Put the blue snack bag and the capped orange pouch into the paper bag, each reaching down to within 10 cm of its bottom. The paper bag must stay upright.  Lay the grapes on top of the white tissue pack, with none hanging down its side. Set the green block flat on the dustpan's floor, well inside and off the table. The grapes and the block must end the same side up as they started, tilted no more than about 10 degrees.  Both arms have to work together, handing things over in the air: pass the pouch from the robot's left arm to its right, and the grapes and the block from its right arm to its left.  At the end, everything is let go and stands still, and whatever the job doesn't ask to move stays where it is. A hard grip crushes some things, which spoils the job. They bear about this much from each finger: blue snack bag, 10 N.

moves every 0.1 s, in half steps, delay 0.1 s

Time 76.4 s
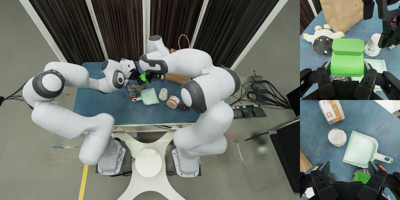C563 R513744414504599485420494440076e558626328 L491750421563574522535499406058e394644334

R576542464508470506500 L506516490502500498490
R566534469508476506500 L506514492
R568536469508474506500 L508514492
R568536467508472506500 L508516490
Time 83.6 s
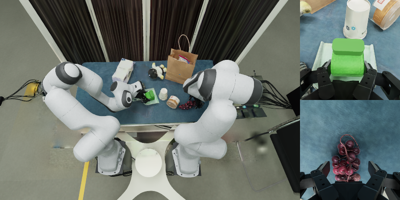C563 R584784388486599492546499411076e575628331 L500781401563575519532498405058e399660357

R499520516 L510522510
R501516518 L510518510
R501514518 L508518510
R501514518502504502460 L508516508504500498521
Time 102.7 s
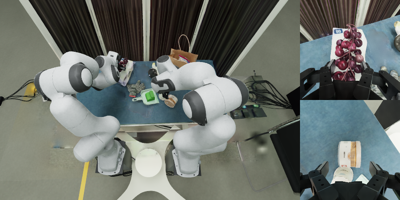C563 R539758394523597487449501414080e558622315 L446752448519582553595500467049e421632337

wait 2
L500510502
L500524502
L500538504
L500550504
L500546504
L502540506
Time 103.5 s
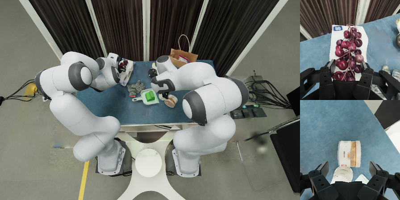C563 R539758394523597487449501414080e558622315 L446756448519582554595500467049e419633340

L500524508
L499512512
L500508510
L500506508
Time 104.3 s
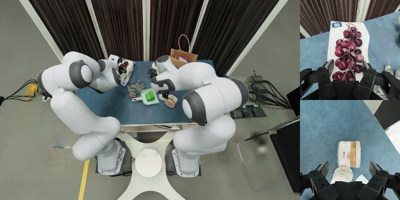C563 R539758394523596487449501414080e558622315 L446760448518582554594500467061e419636343

L500500504500500500513
hold
hold
hold
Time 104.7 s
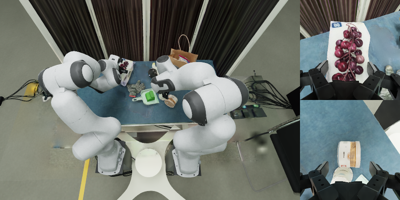C563 R539758394523596487449501414080e558622315 L447761449518582554594501467078e419636344

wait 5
L498492494
L496486490
L495466482
L491448470
L488420451
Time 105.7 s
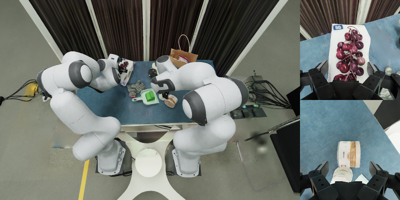C563 R539758394523596487449501414080e558622315 L446758450519581555595500468078e418635342

L483408439496502504500
L481426439494500506500
L477440437492498510500
L483464441490498510500
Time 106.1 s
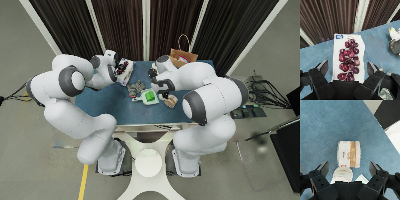C563 R539758394523596487449501414080e558622315 L445744447522579557594498466078e416630330

L487464443490498508500
L487470447490498508500
L488488459490498508500
L489506469490496508500
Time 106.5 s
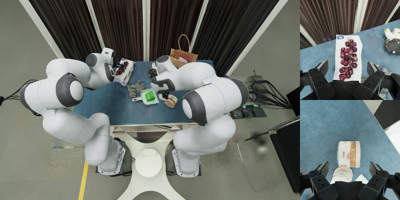C563 R539758394523596487449501414080e558622315 L444735442521580557594499466078e418625319

L495520476492496506500
L501522480492498504500
L503522484492498504500
L501520486494498504500
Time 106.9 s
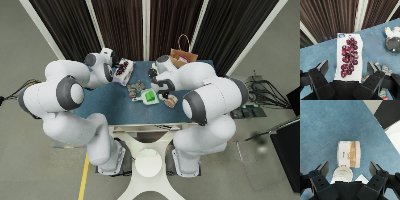C563 R539758394523596487449501414080e558622315 L443734440520581556594500466078e419624316

L498516490494498504500
L498512492
L498506496
hold
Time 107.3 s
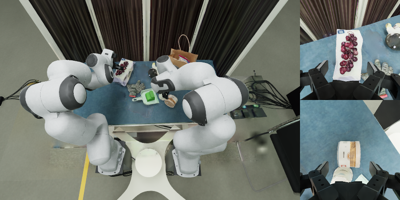C563 R539758394523596487449501414080e558622315 L443736438519582554594500467078e421624316

hold
hold
L502496502
L502496502
L502496502
L502496502
L502496502
L502496502
L502496502
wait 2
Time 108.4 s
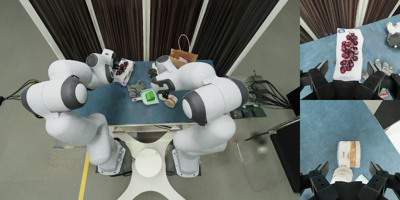C563 R539758394523596487449501414080e558622315 L443737438518583553594501467078e422624316

hold
hold
hold
hold
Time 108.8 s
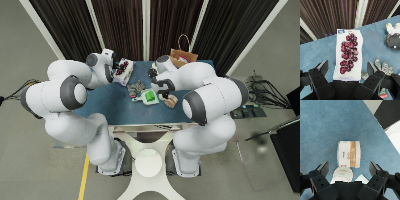C563 R539758394523596487449501414080e558622315 L443736438519582553594500467078e421624316

hold
R502508500
R504516500
R508538498
R512562495
R514584495498500502500
R516596497
R512578501
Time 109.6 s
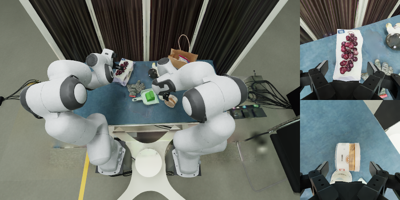C563 R541763392523596486449499414080e558623318 L443736438519582553594500467078e421624316

R508566504
R506556506
R506546508
R506540508
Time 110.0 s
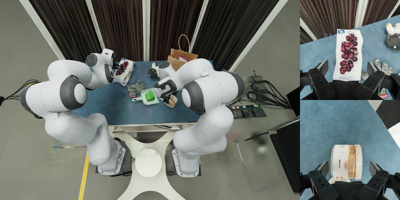C563 R542771391523596484449498414080e559625325 L443736438519582553594500467078e421624316

R504532506
R504524508
R502518508
R502516508
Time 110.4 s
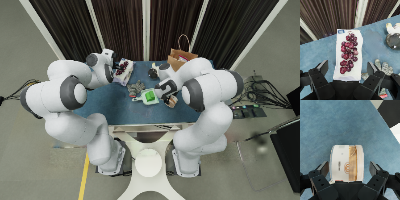C563 R542774391523596484449497414080e559626328 L443736438519582553594500467078e421624316

R502514508506500500460
R502516508506500500460
R502514504504500500460
R502512502502500502460
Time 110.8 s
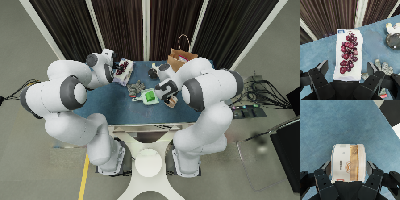C563 R542775392523596486449499414064e559626328 L443736438519582553594500467078e421624316

R500508500500500502460
R500508500500500502460
R500508500500500502460
R500508500
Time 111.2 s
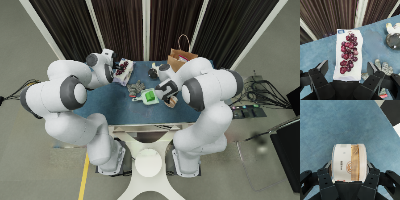C563 R542775392523596486449500414059e559626328 L443736438519582553594500467078e421624316

R500508500
R500508500
R500508500
R502508498
R502508498502500506490
R506506496507500512490
R510506494511500519490
R512506491513500525490
R515506489515500529490
R515506487515498531490
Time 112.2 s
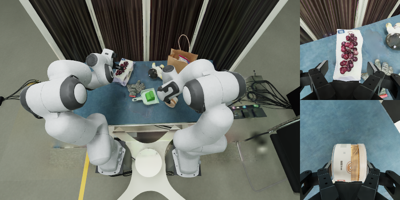C563 R544775392516598491448500414059e560625325 L443736438519582553594500467078e421624316

R517506485515498529490
R517506485515498529490
R515506483515496527490
R515506483513496525490
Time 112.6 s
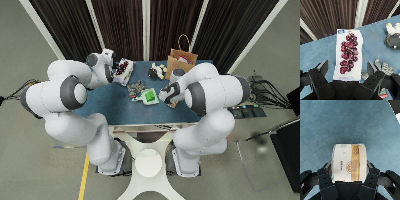C563 R546775392501600499447500415059e561623321 L443736438519582553594500467078e421624316

R513506483511496521490
R509506484507496512490
R505506486504494506490
R503504486500494502490
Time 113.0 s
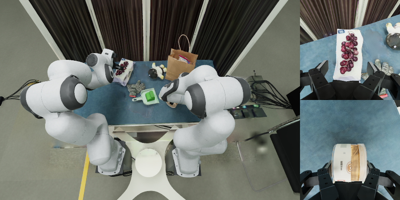C563 R547775391491599506447500415059e561623320 L443736438518582553594500467078e422624316

R503504488
R503504488
R503504488
R503504488
R503504488
R503504488500496502526
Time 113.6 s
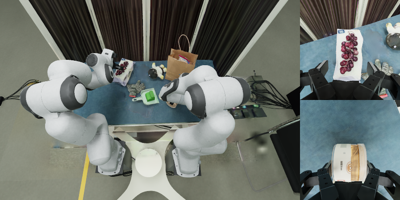C563 R547775391490599506448500415059e560623320 L443736438518582553594500467078e422624316

R503504488500496502526
R503504488500496502526
R500504490500496502519
R496500496500498500511
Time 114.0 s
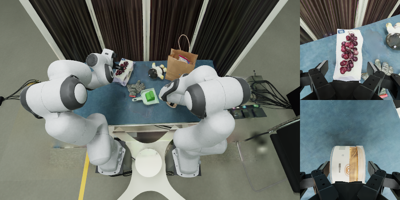C563 R548776389490599505448500414078e560623320 L443736438518582553594500467078e422624316

R496498502
R496496504
R498496504
R500498504
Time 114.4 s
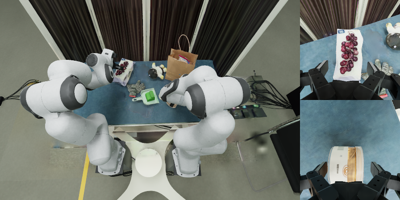C563 R547776389490599505449500414085e560623320 L443736438518582553594500467078e422624316

R500498504
R500498502
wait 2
R500492502
R500486500
R502472498
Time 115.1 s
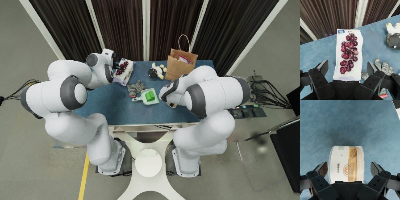C563 R547775389490599506449500414085e560623319 L443736438518582553594500467078e422624316

R504458496
R504436494
R506420492
R506398498
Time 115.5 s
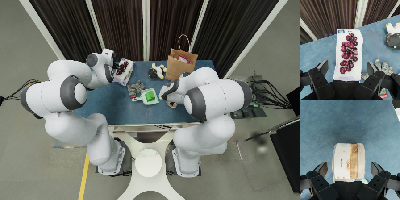C563 R548771390490599506449500414085e560622314 L443736438518582553594500467078e422624316

R506382504
R506378508
R504382508
R504418500
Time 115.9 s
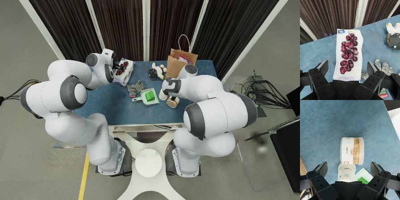C563 R548756393490599507449501414085e558621299 L443736438518582553594500467078e422624316

R502454494
R501482488
R501498486494498502500
R501502486494498504500
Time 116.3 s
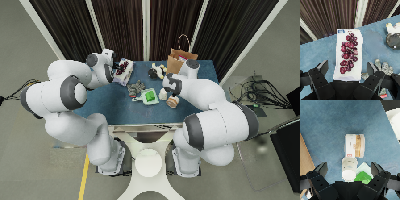C563 R548748394491599508449502414085e557621291 L443736438518582553594500467078e422624316

R501500488494500504500
R498500492
R496498496
R494496498
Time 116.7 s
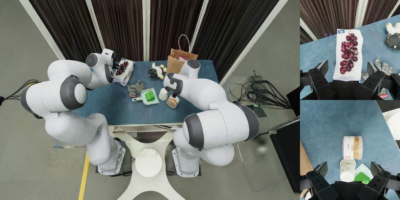C563 R549748393490599505448500415085e557621291 L443736438518582553594500467078e422624316

R494496500
R494496502
R494498502
R496498500
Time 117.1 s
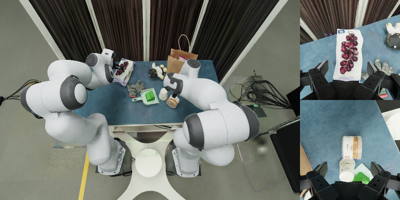C563 R549748393490599505449499414085e557621291 L443736438518582553594500467078e422624316

hold
hold
hold
hold
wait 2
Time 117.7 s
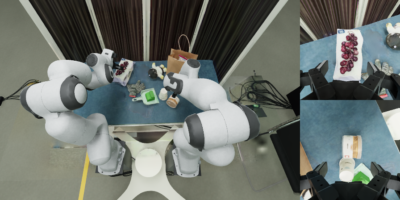C563 R548748393490599505449499414085e557621291 L443736438518582553594500467078e422624316

hold
hold
hold
hold
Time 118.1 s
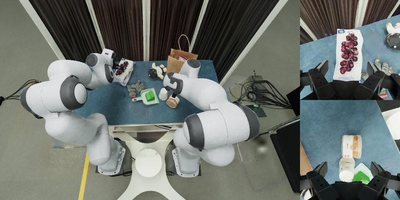C563 R548748393489599505449499414085e557621291 L443736438518582553594500467078e422624316

hold
hold
hold
hold
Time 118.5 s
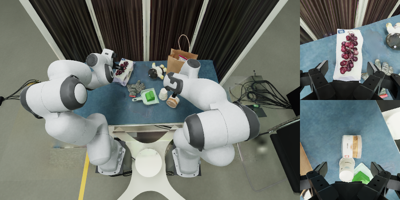C563 R548748393489599505449499414085e557621291 L443736438518582553594500467078e422624316

done
